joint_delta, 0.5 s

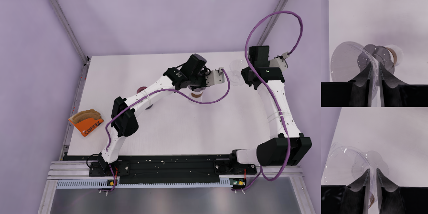R joints 0 77 82 -52 28 63, 356 -360 270, 61 -47 -64, -79 -41 -46, 9. L joints -54 124 124 -38 7 42, 359 -161 217, 35 -71 -61, -89 -5 -45, 8. Camera -171 23 939, 48 3 -87, -1 -100 -4

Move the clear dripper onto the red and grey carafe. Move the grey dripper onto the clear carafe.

R500496508497503501491 L496480494513511506492
